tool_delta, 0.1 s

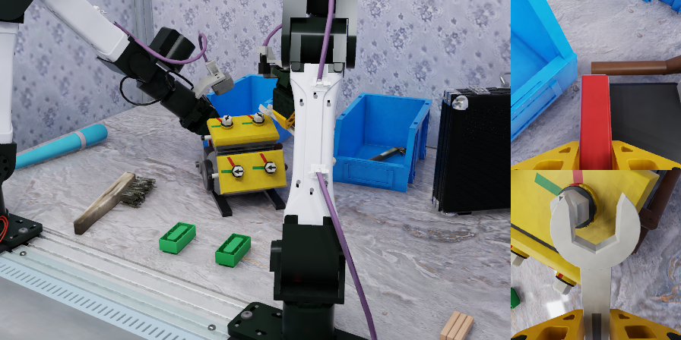R 56 356 1052, -31 95 5, 71 20 67, 14. L -73 427 1215, 73 65 20, 26 0 -96, 16. Camera 513, 0 39 92, 100 1 0

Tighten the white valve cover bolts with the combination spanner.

R499499501500499500486 L500500500500500500484
